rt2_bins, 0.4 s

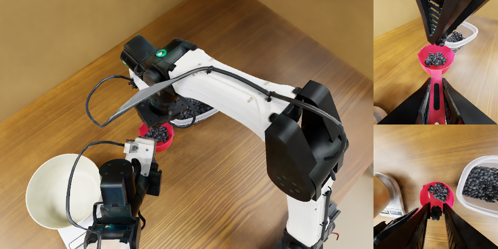R 418 -194 123, 17 15 -97, -13 -98 -17, 20. L 374 -128 84, 48 -67 -56, -81 -58 0, 19. Camera 145 -44 745, 32 -29 -90, -68 -74 0

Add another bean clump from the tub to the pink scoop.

0 129 127 120 126 132 128 177 128 128 128 128 128 128 255
